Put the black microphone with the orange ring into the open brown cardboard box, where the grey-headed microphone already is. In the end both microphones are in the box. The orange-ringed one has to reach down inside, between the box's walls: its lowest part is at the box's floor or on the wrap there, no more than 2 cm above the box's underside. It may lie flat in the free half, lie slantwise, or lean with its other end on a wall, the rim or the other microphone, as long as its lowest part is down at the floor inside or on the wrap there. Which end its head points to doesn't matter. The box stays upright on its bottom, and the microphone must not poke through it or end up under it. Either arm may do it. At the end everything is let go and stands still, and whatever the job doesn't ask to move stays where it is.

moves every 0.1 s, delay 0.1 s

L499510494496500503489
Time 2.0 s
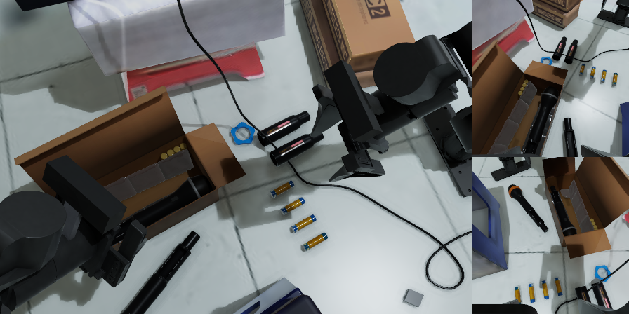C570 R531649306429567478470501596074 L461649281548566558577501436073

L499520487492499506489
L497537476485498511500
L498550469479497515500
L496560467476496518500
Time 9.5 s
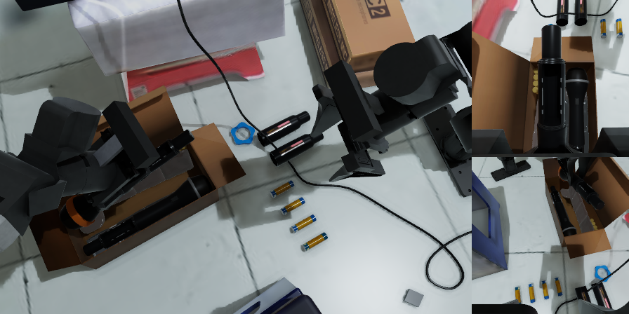C570 R531649306429567478470501596074 L453668303540584536554510417028

L500490500503501498490
L500491500
L501494500
L500498501
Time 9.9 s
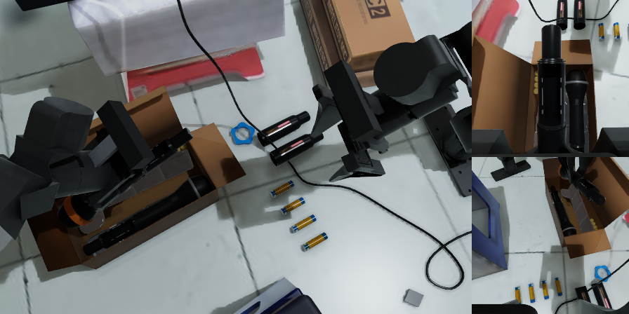C570 R531649306429567478470501596074 L453666303542583537554510416028

L500499501
hold
L500508502501500498490
L499516504502500496490
L496532501501500496490
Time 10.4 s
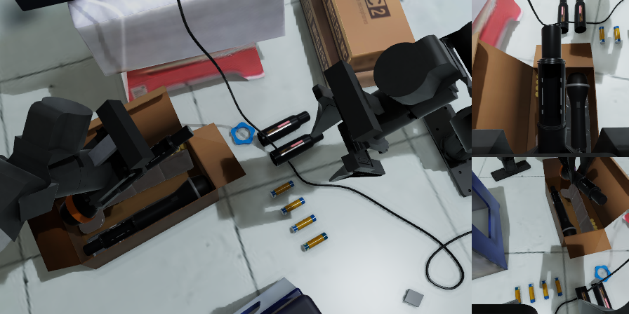C570 R531649306429567478470501596074 L454666305545580541554512417028

L494544498500500496490
L494548494497500499490
L494547491495500502490
L494541492494500507490
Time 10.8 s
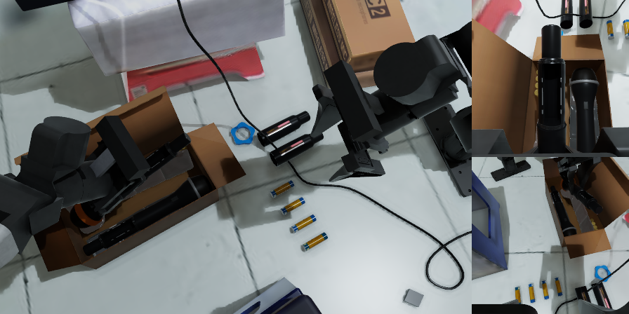C570 R531649306429567478470501596074 L452679305547578542555511417028

L493540494491500512490
L493540495489500516490
L493538496488499519490
L498528501491500520490
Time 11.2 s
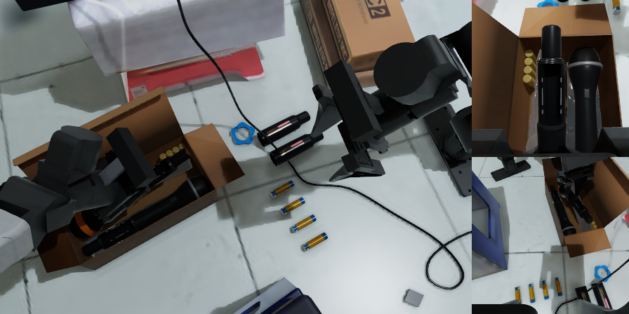C570 R531649306429567478470501596074 L450690302539586532553508416028

L498522505492499520490
L497520506493499519490
L497518507494499518490
L498514507497499514490
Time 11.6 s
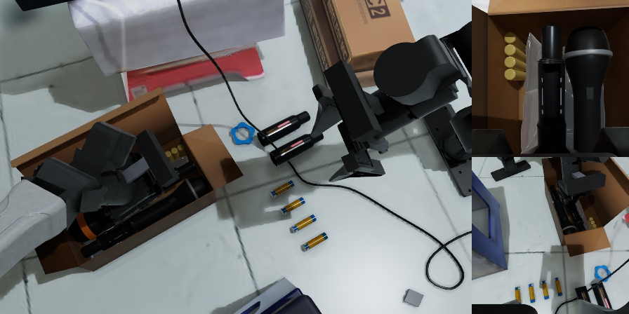C570 R531649306429567478470501596074 L450695301524594523551508414028

L498512506498499511490
L499509505499499508490
L500508504499499506490
L501507502499499505490
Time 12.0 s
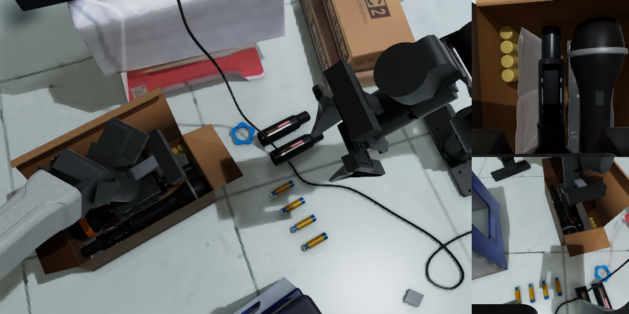C570 R531649306429567478470501596074 L449696303518596523551510414028

L501507502499500505490
L501507502499500505490
L501507502499500505490
L501506501499499503490
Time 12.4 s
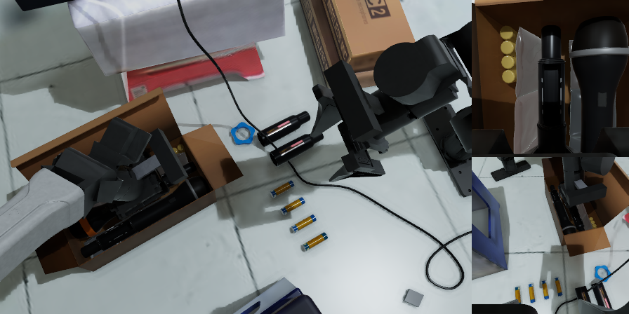C570 R531649306429567478470501596074 L449697303516596522550511414028

L501504501
L501503500
L501502500
L501502499
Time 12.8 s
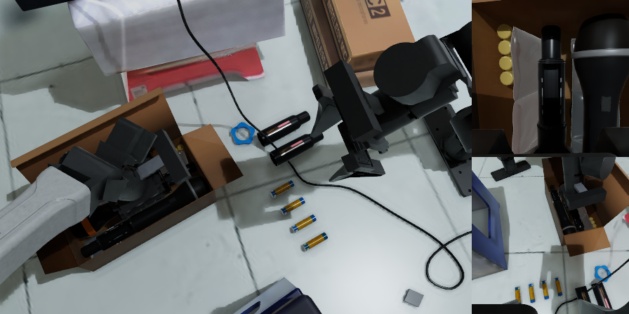C570 R531649306429567478470501596074 L449698303514596522550512415028

L501502499
L501502499
L501502499
L501502499
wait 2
L500501499500500500514
L500500499500500500511
L500498500500500500510
L500496500
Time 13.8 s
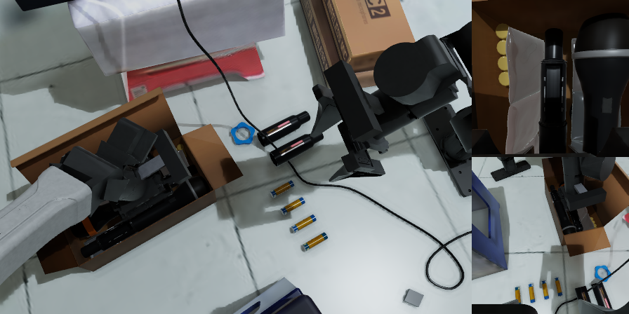C570 R531649306429567478470501596074 L449698303514597522551512415038

L501488502503501498500
L502480503505501497500
L503464505510500495500
L504448507514500493500
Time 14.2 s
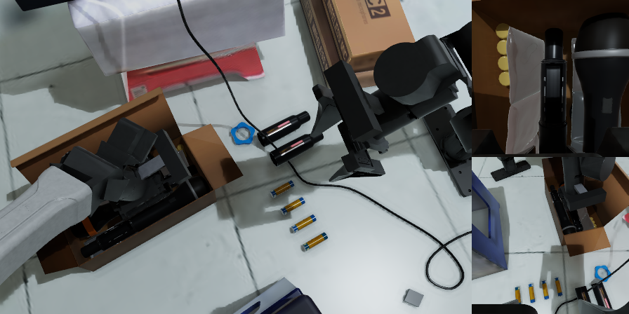C570 R531649306429567478470501596074 L449697303514596522551512415037

L499431499513501494500
L494425489510501495500
L492431485507501497500
L494438488506501497500
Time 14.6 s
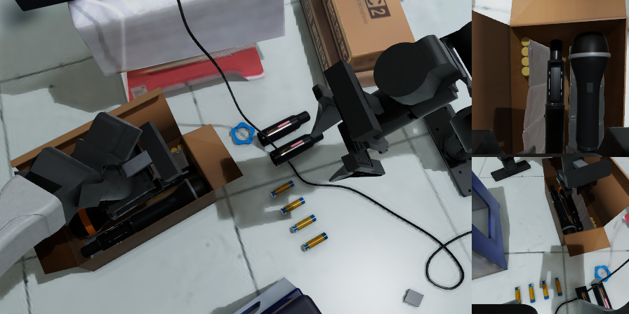C570 R531649306429567478470501596074 L448680301518594529551516416037

L496453491505501498500
L497464494505501498500
L498474496505501498500
L498480497504501498500
